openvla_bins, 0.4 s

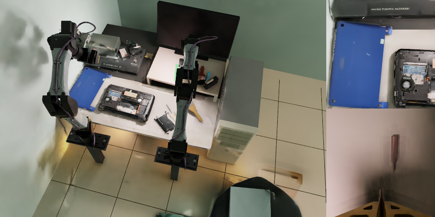R 132 -190 1490, 0 45 89, 99 10 -5, 3. L -364 -239 1276, 11 5 99, 98 18 -12, 94. Camera 1284, 0 -51 -86

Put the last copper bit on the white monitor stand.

128 128 128 128 128 128 0 128 128 128 128 128 128 255
